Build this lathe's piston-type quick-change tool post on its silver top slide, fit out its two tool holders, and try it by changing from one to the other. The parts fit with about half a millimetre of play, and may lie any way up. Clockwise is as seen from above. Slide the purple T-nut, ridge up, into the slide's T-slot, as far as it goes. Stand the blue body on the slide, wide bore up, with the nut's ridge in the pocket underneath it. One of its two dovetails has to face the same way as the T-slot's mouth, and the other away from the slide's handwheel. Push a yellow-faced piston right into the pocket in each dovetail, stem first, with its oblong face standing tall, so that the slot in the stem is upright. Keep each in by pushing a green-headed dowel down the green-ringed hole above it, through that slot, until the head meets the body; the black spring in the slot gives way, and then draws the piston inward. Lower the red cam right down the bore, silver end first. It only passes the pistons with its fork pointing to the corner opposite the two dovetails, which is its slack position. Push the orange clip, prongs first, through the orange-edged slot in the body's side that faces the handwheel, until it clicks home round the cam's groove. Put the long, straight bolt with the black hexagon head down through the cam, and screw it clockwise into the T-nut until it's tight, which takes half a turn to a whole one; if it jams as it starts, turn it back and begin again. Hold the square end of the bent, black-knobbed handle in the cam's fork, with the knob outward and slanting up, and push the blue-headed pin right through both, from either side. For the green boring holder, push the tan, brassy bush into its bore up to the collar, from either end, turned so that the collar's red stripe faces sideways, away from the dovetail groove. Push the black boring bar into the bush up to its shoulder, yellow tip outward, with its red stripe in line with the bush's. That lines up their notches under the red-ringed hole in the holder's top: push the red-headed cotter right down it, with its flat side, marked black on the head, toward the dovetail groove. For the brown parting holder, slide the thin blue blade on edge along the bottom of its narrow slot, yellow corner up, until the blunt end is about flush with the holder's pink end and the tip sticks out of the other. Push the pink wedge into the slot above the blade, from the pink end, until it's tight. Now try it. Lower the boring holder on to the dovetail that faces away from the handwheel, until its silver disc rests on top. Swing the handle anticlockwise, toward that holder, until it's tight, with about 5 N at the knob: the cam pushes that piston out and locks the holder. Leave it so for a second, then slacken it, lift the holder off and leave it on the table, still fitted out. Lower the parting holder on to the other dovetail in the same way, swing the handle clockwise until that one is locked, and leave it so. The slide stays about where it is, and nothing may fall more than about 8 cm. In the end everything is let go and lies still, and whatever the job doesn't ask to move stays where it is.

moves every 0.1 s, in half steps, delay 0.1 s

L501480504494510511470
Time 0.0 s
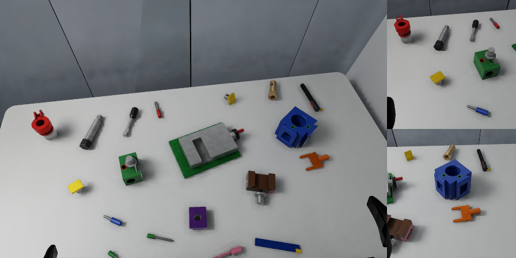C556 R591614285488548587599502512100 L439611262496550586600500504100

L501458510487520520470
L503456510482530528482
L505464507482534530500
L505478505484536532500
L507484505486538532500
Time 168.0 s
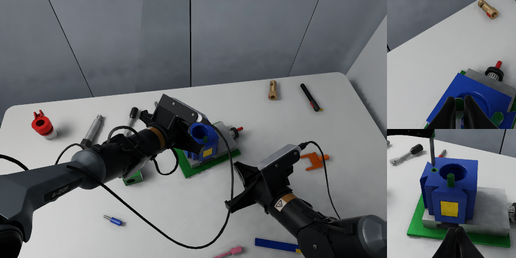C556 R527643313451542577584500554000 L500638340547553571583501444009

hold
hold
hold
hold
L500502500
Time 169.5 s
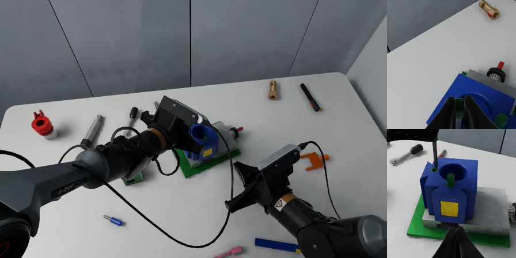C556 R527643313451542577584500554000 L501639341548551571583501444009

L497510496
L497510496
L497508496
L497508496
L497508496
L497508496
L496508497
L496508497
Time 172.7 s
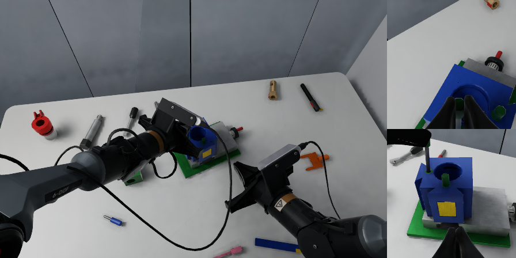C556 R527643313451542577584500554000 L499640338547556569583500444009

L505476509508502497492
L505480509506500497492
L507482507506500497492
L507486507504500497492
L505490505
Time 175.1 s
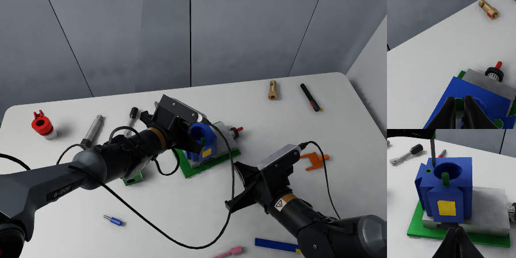C556 R527643313451542577584500554000 L501638340547552571583500445009

hold
hold
L498502500
L496502501
L496502501
L496502501
L496502501
L496502501
L494502501
L494500501
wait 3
L496502499
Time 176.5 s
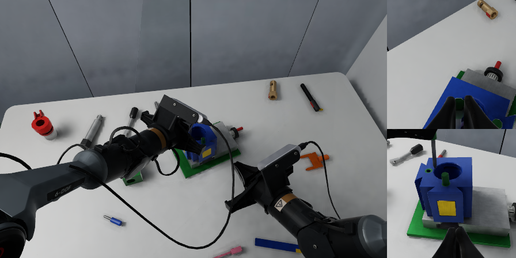C556 R527643313451542577584500554000 L501638340548552571583500444009

L494502499
L496502499
hold
hold
hold
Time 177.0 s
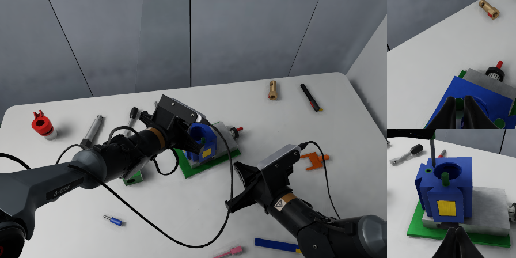C556 R527643313451542577584500554000 L500639340547552571583500444009

L500500498
L501500496
L501502496
L501504496
L500504498
L502506498
L500506500
L500508500
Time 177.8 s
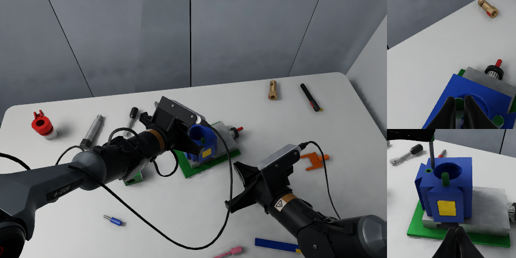C556 R527643313451542577584500554000 L500639340548552571583500444009

L500510500
L500512500
L500512500
L498512498
L498512498
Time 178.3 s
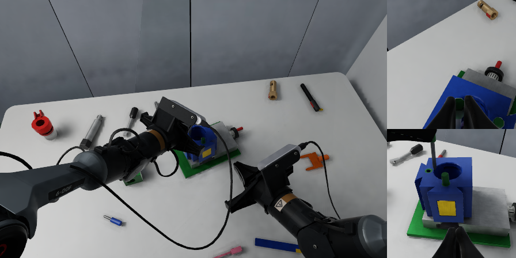C556 R527643313451542577584500554000 L500639340548551571583500444009

L498510498
L498510498
L498510498
L498510498
L498510498
L498508498
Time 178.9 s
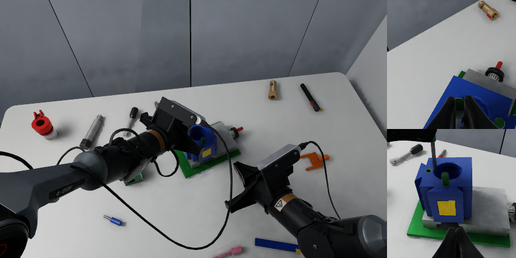C556 R527643313451542577584500554000 L500639340548551571583500444009

L498508498
L498508498
L498508498
L498506498
L498506498
L498506498
L498506498
L498506500
L498506500
L498506498
L498506498
L498504498
L498504500
L498504500
hold
L500492498
L502484498
L500466498
L500448498502502500492
L500450500
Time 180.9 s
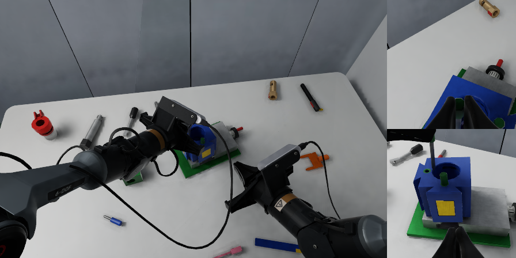C556 R527643313451542577584500554000 L500639339547554570583500445009

L505454505507502495492
L509456509509502493492
L511456510511500491492
L511456511511500491492
L511456511511502491492
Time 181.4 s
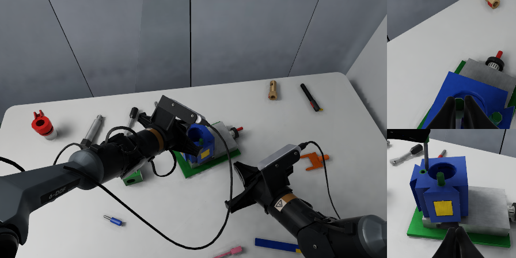C556 R527643313451542577584500554000 L499639338546557569583501444009

L509458509509502491492
L509464507509502493492
L507474507507500495492
L505486505
L504494503
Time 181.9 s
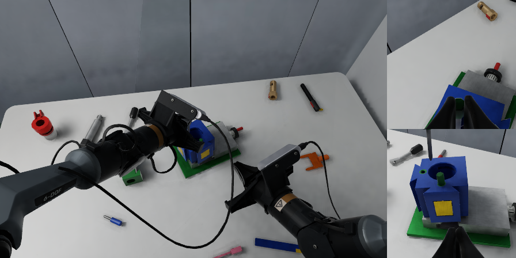C556 R527643313451542577584500554000 L500635339547553570583501444009

hold
hold
hold
hold
R479506521499504496540 L473512508
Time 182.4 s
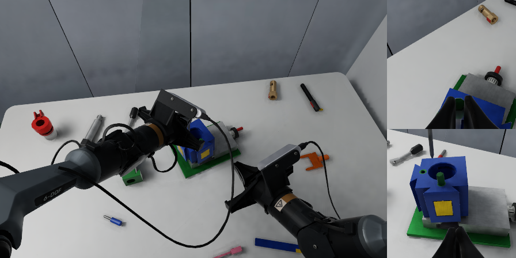C556 R527643313451542577584500554000 L500634340547552571583500444009

R458514541499506494540 L448524515502496502492
R449516548497506492540 L437532516
R449524554495506489540 L430544509499496504492
R450528554494506487540 L431550505
R455530553493506489540 L435548502496498503492
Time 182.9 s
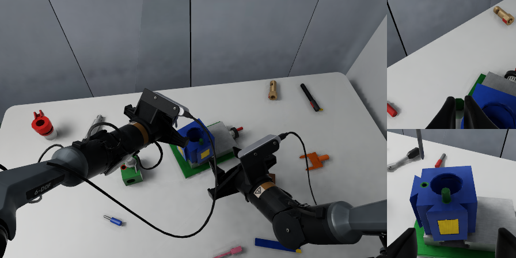C556 R519644321455544578586498551068 L490636343545550574585502447009

R471524535495504491523 L456538496
R478522529495502493509 L467534492
R482520528495502493500 L469534490
R480520528497502494500 L467536490494500499492
R483518524497502494500 L471534488494500499492
